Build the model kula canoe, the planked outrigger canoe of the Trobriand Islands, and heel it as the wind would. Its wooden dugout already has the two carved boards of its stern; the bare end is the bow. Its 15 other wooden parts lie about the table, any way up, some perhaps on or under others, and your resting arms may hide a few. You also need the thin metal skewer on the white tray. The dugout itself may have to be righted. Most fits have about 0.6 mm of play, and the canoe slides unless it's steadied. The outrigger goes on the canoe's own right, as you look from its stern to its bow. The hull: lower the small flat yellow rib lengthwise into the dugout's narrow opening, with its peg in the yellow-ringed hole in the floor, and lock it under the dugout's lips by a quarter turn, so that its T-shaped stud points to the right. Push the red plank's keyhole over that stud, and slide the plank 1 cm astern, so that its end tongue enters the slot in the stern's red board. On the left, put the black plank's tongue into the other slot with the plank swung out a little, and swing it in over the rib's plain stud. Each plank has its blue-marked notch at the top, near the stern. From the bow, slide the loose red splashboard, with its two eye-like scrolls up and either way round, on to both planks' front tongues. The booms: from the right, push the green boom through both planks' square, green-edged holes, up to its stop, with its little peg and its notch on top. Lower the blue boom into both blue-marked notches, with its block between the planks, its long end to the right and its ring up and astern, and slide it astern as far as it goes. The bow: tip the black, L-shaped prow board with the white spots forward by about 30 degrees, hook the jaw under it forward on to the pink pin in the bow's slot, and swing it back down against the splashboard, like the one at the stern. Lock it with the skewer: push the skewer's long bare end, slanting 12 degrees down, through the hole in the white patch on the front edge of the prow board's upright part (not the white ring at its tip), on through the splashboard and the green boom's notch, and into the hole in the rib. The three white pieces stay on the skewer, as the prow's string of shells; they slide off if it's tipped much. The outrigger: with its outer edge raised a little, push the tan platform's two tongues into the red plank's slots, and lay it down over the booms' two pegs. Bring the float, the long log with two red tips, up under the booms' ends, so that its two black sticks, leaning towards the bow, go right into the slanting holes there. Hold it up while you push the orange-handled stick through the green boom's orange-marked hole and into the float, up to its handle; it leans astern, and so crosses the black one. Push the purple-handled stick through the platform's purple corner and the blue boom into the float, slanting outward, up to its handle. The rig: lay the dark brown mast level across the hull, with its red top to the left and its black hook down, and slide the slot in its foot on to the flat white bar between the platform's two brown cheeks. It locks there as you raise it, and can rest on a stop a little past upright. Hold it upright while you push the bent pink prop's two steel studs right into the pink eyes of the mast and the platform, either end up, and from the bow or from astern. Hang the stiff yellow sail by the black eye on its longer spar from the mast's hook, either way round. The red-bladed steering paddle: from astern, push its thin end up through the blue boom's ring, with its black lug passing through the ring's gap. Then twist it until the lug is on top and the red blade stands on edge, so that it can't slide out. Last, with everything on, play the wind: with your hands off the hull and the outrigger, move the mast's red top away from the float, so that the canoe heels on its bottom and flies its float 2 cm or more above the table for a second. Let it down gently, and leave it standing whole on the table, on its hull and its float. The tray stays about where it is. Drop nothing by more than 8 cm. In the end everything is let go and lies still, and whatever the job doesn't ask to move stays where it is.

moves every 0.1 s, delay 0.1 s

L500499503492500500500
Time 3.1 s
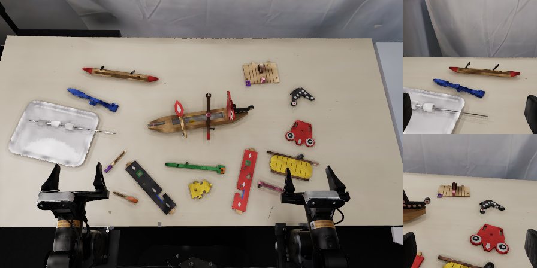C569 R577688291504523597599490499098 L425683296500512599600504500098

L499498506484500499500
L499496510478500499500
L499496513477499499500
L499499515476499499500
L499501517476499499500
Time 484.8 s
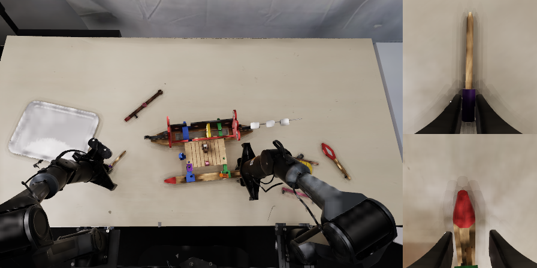C569 R536723295475597502512505401031 L433732306525594524576496435010

L500500500500500500491
L500500500500500500491
L500488500
L500476500
L499478501
L500486500
L501493500
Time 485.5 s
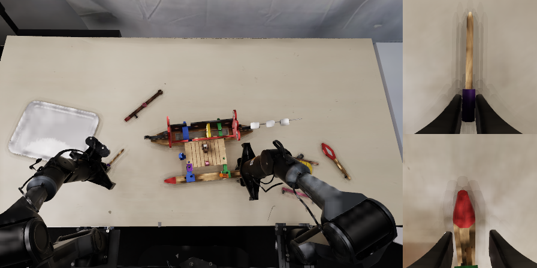C569 R536723295475597502512505401031 L432728306525594525577497436010

L500495502
L500495502
L500495502
L500496502
L500498501
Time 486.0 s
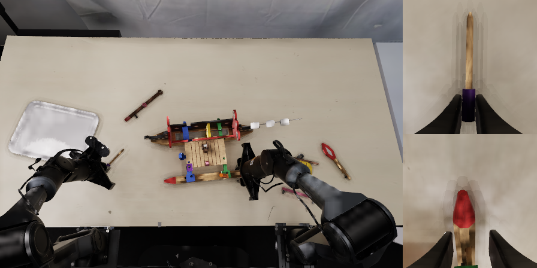C569 R536723295475597502512505401031 L433727306525594524576497435010

hold
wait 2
L504491508503506503491
L508482515507513505491
L512475519510518507491
L513473519510520508491
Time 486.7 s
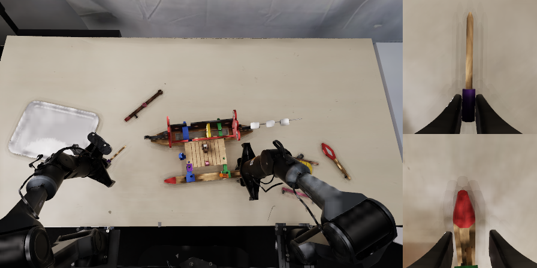C569 R536723295475597502512505401031 L434722309524593527570503429010

L515472517510521508491
L516471516511521509491
L517469515511520509491
L517468515512520509491
L517467513512520509491
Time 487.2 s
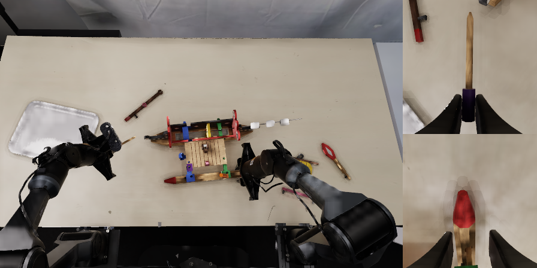C569 R536723295475597502512505401031 L442710316522591534546521414010

L518465512512520509491
L519463511513520510491
L519462509513519510491
L519460507514519510491
L519459506514518510491
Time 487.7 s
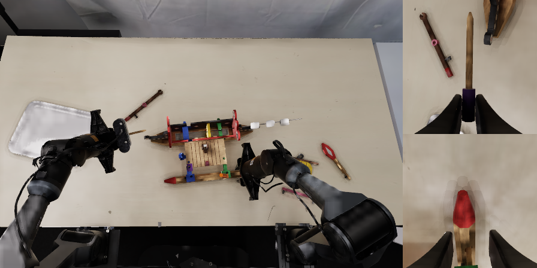C569 R536723295475597502512505401031 L451694321522587544517541410010

L520458504515518510491
L520458502515518510491
L521462500513519511491
L522465499512519512491
L522474499510519514491
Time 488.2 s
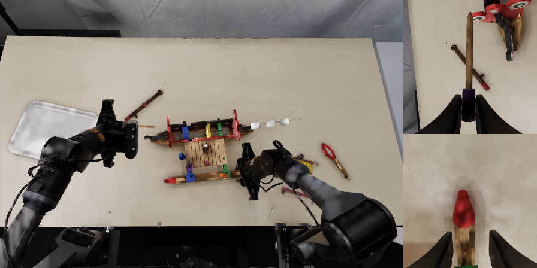C569 R536723295475597502512505401031 L460677321523581554487558420010

L523480499509518515491
L523491500506518516491
L524500502503518517491
L524512503500517519491
L524518502499516520491
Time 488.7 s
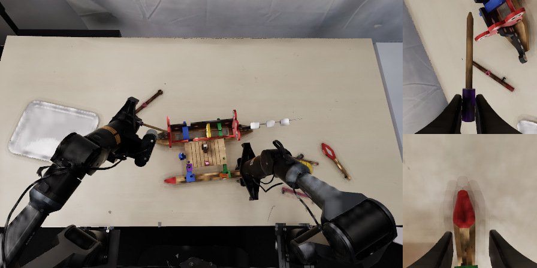C569 R536723295475597502512505401031 L470671319522580556456559432010

L523523502498516520491
L523526502498515520491
L523527501498515520491
L523527500499516521491
L523526500499516521491
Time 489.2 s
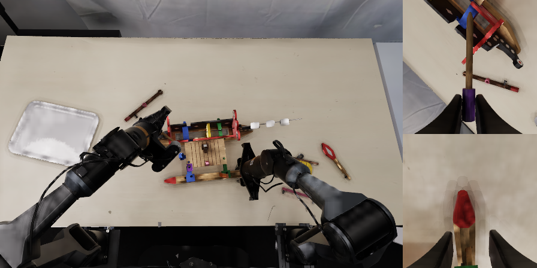C569 R536723295475597502512505401031 L480682318510586549428541444010

L523525499500516521491
L523525498501516520491
L524524497501516520491
L522522497502516519491
L519519497502514517491
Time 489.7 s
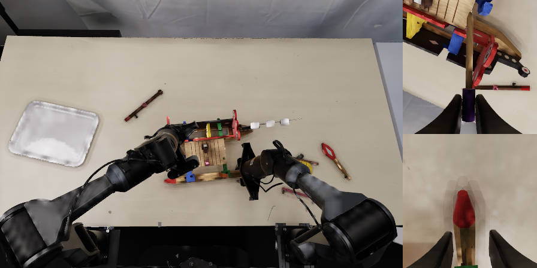C569 R536723295475597502512505401031 L490692317497587549410519461010

L515516497502512514491
L510511499501508510491
L508509499501507508491
L507509499501506508491
L508509498501506508491
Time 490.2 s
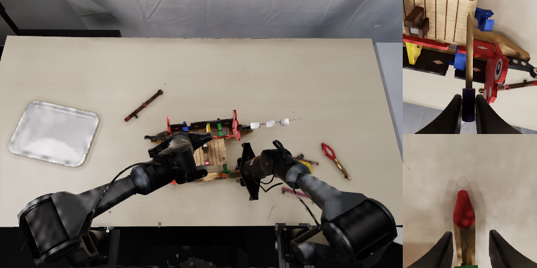C569 R536723295475597502512505401031 L495697315491585551404506474010

L507509498501506507491
L507508498501506507491
L507508499501506507491
L506508499501506507491
L504506500501504505491
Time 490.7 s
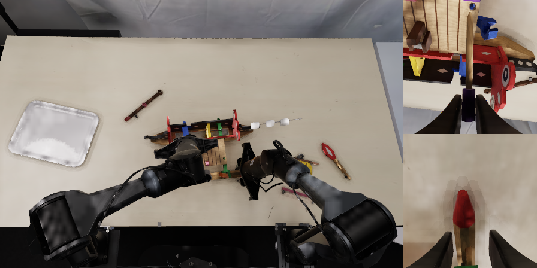C569 R536723295475597502512505401031 L497700314488584553402499480010

L502505500500503504491
L501504501500502503491
L500503501
L500503500
L500503500
L500503500
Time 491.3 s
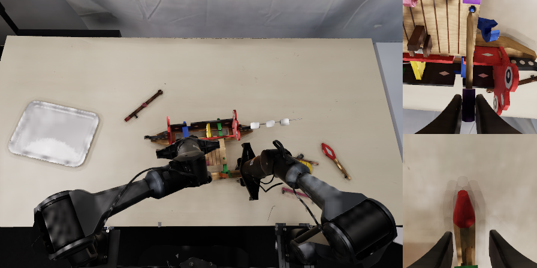C569 R536723295475597502512505401031 L498700314487583554402496482010

L500502500
hold
hold
hold
R497505503501500501500 L500503499
R495509505 L500505497
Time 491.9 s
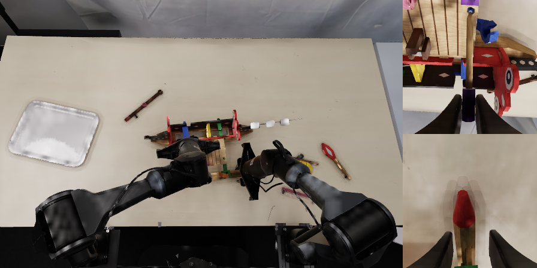C569 R536723295475597502512505401031 L498701314486583554402495483010

R494511506502500502500 L500506496
R494510504 L500508496
R496509502 L500508496
R498510499 L500509496
R499510498 L500508497
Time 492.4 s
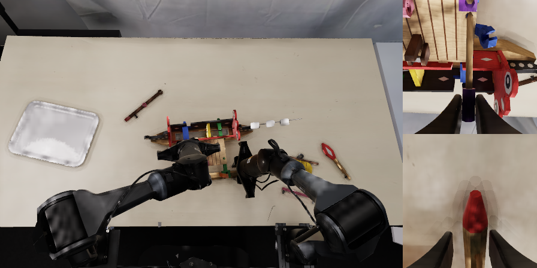C569 R534727298473596504512508401031 L498702313485583554402493484010

R499510497 L500506498
R499509497 L501504499
R500507497 L501504499
R501505497 L501504499
R502503496 L501503499
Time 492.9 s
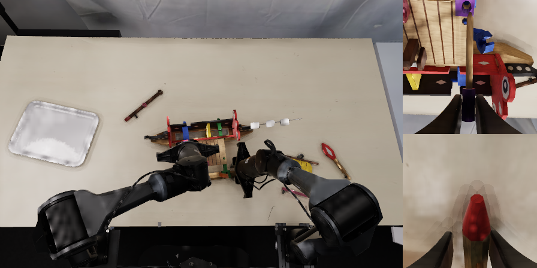C569 R533729298473596504512508401031 L497704312485583554402493483010

R502503496
R502503496
R501502498
R501501499500500499468
R500500499500500499468
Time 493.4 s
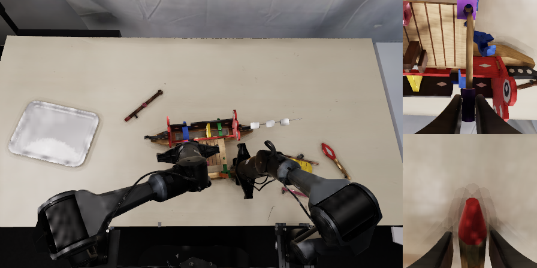C569 R533730297473596504512507401027 L498704312486583554402494483010

R500500499500500500479
R501500500500500500479
R501500500500500500479
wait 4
L501500499
L501501499
L502501499
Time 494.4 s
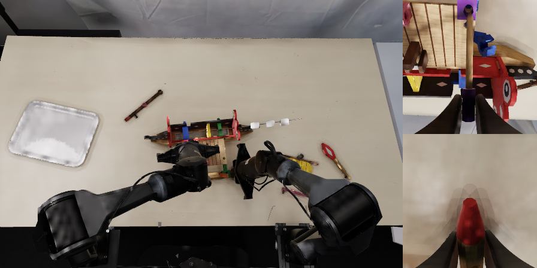C569 R533730297473596504511507401022 L498704312486583554402494483010

L502502499
L501503498
L501503498
L501503498
L501503498
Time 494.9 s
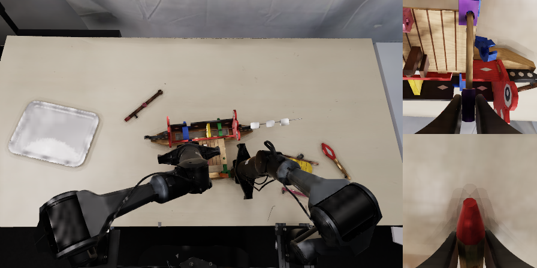C569 R533730297473596504512507401022 L498705311485583554402494483010

L501504498
L501504498
L501504498
L500504498
L500505498
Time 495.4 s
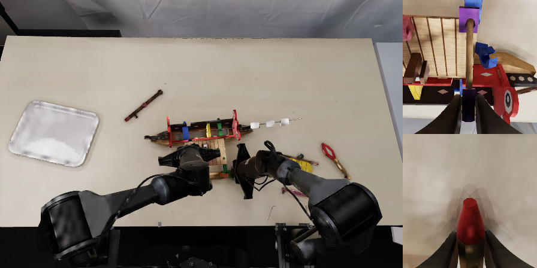C569 R533730297473596504512507401022 L498707310485583554402494483010

L501506497
L501507496
L501507496
L501507496
L501507496
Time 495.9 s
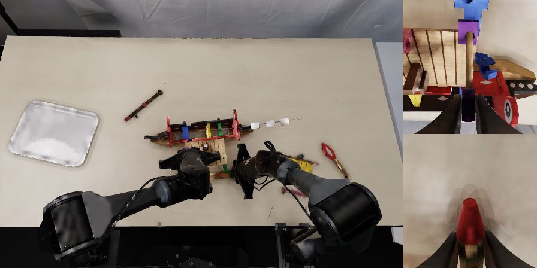C569 R533730297473596504511507401022 L499709309485583554402494483010

L501507496
L501508496
L501509496
L501508496
L500507496
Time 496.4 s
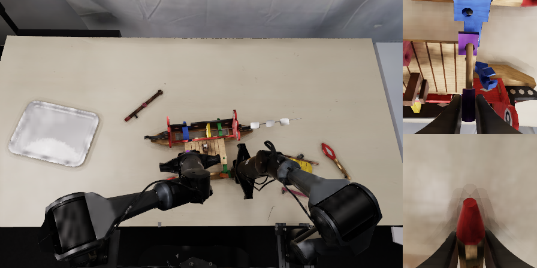C569 R533730297473596504511507401022 L499711307485583555402494483010

L501507496
L501507497
L500507497
L500507496
L501508496
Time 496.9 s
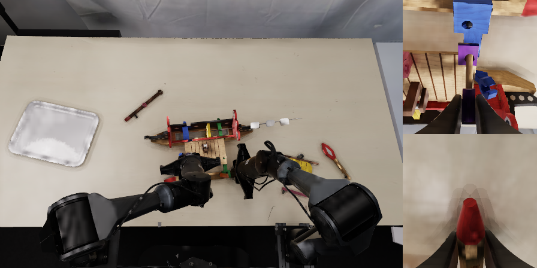C569 R533730297473596504511507401022 L499713306486583555402494483010

L501508496
L500508496
L500508496
L500509496
L501510495
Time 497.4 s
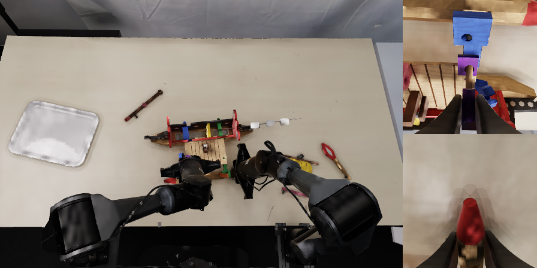C569 R533730297473596504511507401022 L499715305486582555402494483010

L501511494
L501512494
L501514493
L501513493
L500511495
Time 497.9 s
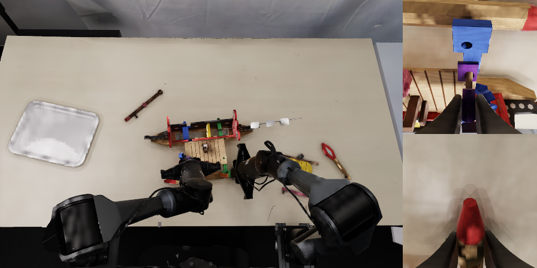C569 R533730297473596504511507401022 L499716304485581556402494483010

L500509496
L500508496
L500508496
L500508496
L500508497
L500508497
L500506498
L500504499
L500503500
L499501501
L500500501
L500500501
L500502500
L500503499
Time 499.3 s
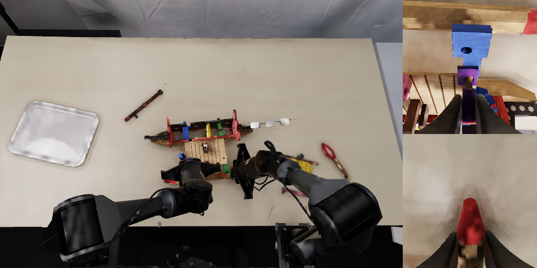C569 R533730297473596504512507401022 L499717303486582556402494483010

L501505498
L501507497
L501508496
L501509495
L501509495
L501509495
L500508496
L500507496
L500507497
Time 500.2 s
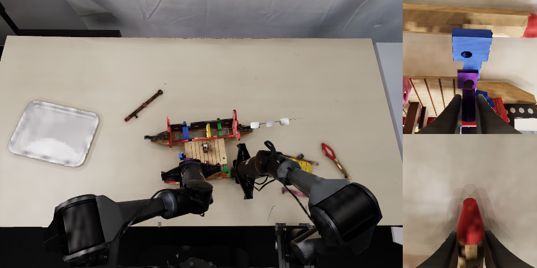C569 R533730297473596504512507401022 L499717303485582556402494483010

L500507497
L500506497
L500506497
L500504499
L499501501500499500491
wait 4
R500500500500500500514 L499501500500500500514
R500500500500500500512 L500501500500500500513
R500500500500500500508 L499501500499500500509
L500497501
L499495502
L499495501
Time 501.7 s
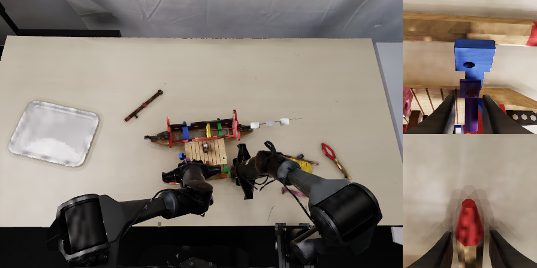C569 R533730297473596504511507401032 L500719302486582555401495484021

R503486500 L499482507
R507472499 L498469513
R505460500501498500500 L496469517500494496500
R501454502502495500500 L494476518499490492500
R498462503502495500500 L494486514498490492500
R496471504504489500500 L494489513498487489500
